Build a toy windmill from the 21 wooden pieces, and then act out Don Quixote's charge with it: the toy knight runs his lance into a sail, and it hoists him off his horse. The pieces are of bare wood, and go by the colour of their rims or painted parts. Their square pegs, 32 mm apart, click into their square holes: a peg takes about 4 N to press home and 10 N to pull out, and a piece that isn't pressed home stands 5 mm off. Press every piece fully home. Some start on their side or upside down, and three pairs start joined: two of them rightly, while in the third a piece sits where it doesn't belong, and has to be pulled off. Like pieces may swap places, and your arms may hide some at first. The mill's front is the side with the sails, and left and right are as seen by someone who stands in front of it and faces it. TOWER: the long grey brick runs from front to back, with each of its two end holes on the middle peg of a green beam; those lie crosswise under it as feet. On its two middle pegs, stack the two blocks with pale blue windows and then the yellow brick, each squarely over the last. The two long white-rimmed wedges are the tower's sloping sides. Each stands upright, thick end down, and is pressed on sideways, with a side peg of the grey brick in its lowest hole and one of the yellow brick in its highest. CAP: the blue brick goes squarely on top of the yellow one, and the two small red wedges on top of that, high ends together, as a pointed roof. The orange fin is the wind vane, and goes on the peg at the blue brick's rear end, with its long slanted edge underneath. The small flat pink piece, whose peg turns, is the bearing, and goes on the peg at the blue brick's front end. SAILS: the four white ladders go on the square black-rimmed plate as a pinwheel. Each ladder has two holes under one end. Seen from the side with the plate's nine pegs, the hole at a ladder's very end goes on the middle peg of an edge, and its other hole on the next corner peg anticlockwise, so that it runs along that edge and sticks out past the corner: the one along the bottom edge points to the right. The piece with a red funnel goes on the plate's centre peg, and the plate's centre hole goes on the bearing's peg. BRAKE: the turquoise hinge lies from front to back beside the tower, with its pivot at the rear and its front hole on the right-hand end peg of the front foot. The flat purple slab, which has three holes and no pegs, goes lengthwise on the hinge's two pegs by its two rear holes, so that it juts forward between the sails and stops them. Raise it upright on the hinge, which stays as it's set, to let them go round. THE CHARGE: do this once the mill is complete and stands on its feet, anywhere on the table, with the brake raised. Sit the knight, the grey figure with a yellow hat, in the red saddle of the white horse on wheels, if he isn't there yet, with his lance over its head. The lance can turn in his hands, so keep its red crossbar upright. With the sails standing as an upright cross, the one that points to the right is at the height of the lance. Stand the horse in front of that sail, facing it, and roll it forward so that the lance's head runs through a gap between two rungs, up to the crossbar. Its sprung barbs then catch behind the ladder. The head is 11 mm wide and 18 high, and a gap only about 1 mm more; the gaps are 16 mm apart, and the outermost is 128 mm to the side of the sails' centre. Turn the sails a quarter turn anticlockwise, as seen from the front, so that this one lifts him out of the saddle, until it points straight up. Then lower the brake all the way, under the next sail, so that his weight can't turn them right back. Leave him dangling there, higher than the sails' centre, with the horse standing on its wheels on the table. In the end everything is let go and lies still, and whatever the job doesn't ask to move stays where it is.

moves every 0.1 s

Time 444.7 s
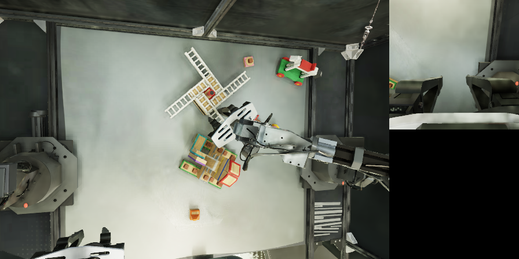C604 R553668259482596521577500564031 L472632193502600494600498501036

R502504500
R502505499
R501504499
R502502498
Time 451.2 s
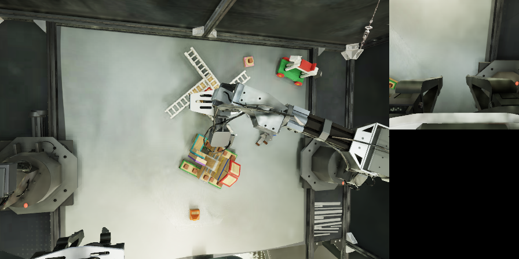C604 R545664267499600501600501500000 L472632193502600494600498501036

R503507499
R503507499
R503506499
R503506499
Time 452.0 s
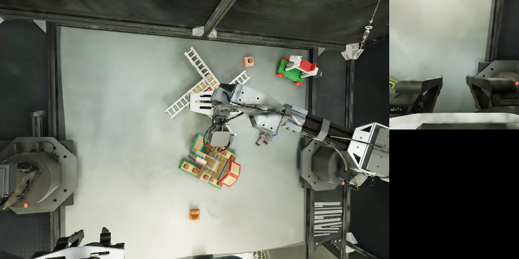C604 R546666267501600500600499500000 L472632193502600494600498501036

hold
R500501500
R500502500
R501505499
R502507499500500499500
R502508499500500498500
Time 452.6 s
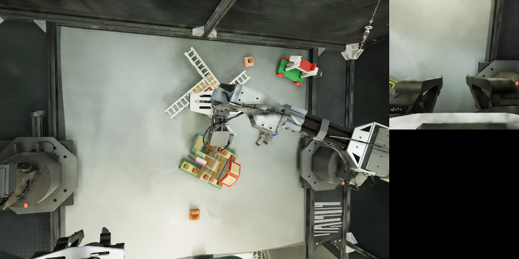C604 R546667267500600500600500500000 L472632193502600494600498501036

R503510498
R504512498499500497500
R505513497499500497500
R505515497499500497500
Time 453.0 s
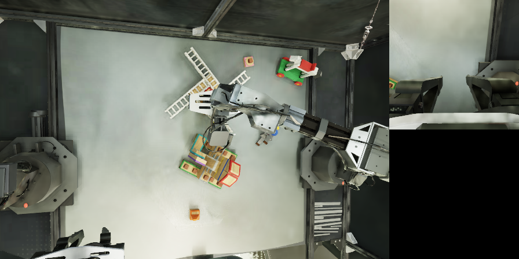C604 R546668267500600500600500500000 L472632193502600494600498501036

R505516497499500496500
R506517497498500496500
R500500500500500500500
R500500500
R501502500
R502503499
R502501499
R501499499
R501493500
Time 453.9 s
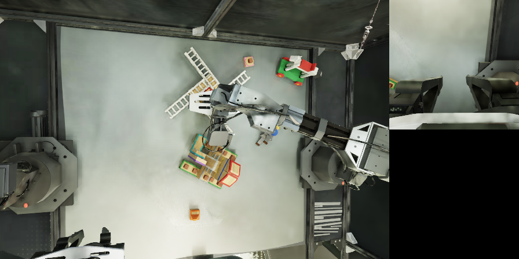C604 R546668267501600500600499499000 L472632193502600494600498501036

R502487500
R505474507500499500540
R506462515500498501540
R515451530501497502540
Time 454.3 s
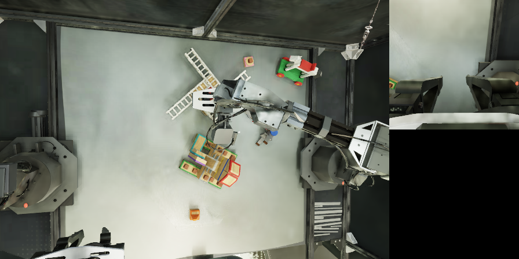C604 R549663269504600499600496501037 L472632193502600494600498501036

R523447541502495503523
R537455550502494503510
R546466556502493503500
R555482556502492503500
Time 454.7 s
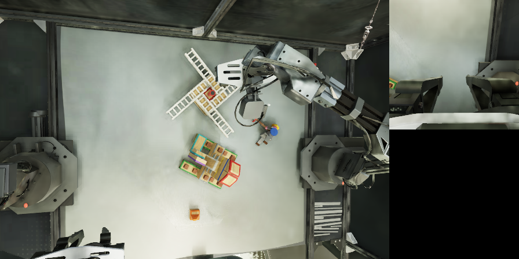C604 R563652287502600499600498509053 L472632193502600494600498501036

R561496553501492501500
R558505544502493501500
R553510535502494501500
R537507522502495501500
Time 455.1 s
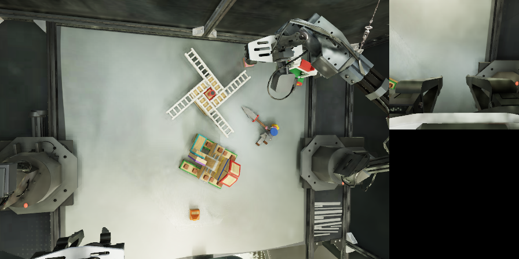C604 R581655301502600499599498517053 L472632193502600494600498501036

R525504514501496501500
R512499506501497501500
R504496502
R499493500
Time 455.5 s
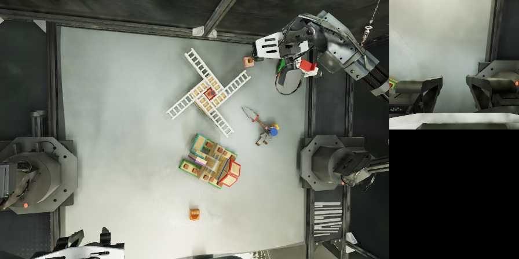C604 R587658305502600499598498519053 L472632193502600494600498501036

R499493500
R499493500
R500495501
R499497500
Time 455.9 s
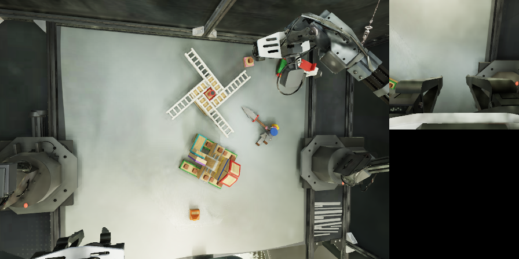C604 R587657305501600500598499520053 L472632193502600494600498501036

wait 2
R499502500
R500505500
R499511501
R500518500
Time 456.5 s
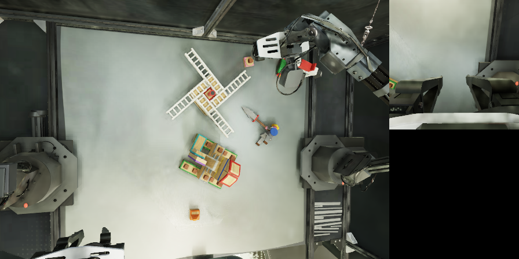C604 R587657305500600501598500520053 L472632193502600494600498501036

R499525500501499500500
R499533499
R500535499
R500535498
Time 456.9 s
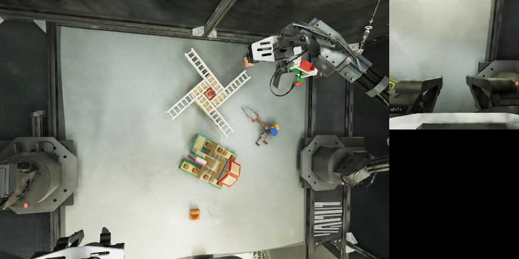C604 R587665306499600503598500520053 L472632193502600494600498501036

R500531498
R501530498
R500526498
R501523498
